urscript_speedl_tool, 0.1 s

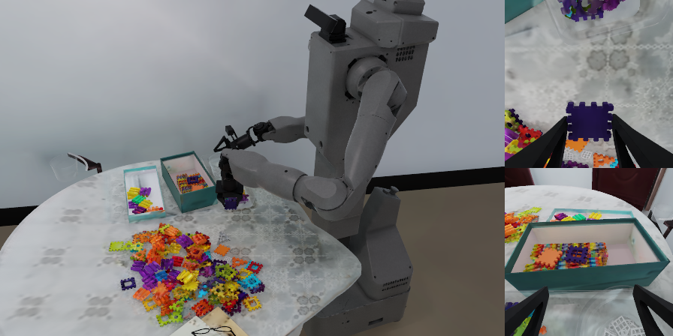R -140 1168 1801, -88 37 -31, -33 0 94, 89. L -82 1194 1506, 2 99 10, 100 -1 -2, 47. Camera 1309, 0 56 83, 100 0 0

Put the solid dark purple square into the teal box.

speedl(in_tool([0.000, 0.000, 0.000, 0.00, 0.00, 0.00]), a=5) # right
rq_move(2) # right
speedl(in_tool([0.105, -0.086, -0.024, 0.02, 0.00, -0.17]), a=5) # left
rq_move(153) # left
